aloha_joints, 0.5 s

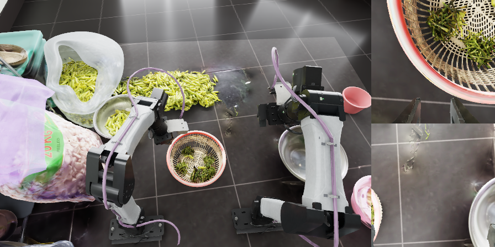R joints -12 75 91 -80 -6 -11, 274 -271 310, 46 0 -89, 1 -100 0, 90. L joints -18 99 80 -68 13 62, 300 93 145, -1 -23 -97, -99 -16 5, 24. Camera -81 35 892, 52 -2 -86, -7 -100 -2
[-0.313, 1.725, 1.402, -1.184, 0.223, 1.082, 0.27, -0.209, 1.302, 1.592, -1.392, -0.101, -0.193, 1.00]

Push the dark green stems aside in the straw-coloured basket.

[-0.726, 1.690, 1.231, -0.971, 0.193, 0.872, 0.28, -0.209, 1.302, 1.592, -1.392, -0.101, -0.193, 1.00]
